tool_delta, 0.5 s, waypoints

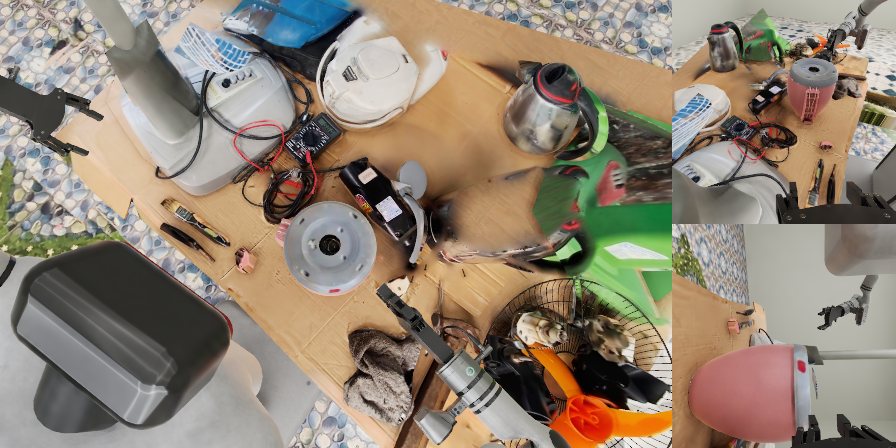R 82 748 73, -67 8 73, -6 -100 6, 27. L -403 675 326, 68 71 -18, -25 0 -97, 59. Camera 960, 0 97 25, 100 0 0

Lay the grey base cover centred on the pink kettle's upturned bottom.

R500501494500500500501 L500500500500500500501
